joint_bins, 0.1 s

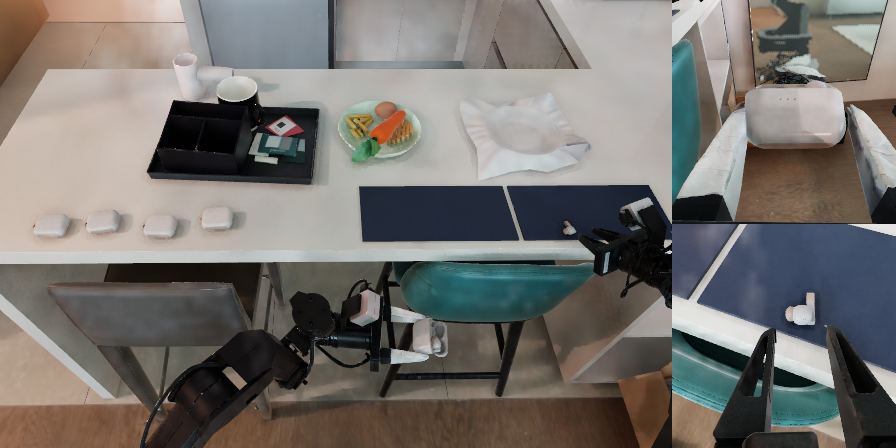R joints -25 135 -97 2 43 -29, 547 -461 48, 82 38 -44, 43 -90 1, 33. L joints -40 152 -77 -83 -53 -11, 338 -132 34, -7 -100 7, -100 7 1, 60. Camera 1 2 749, 62 1 -79, 4 -100 1

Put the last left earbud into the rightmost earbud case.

129 129 130 123 126 132 86 128 128 128 128 128 128 48
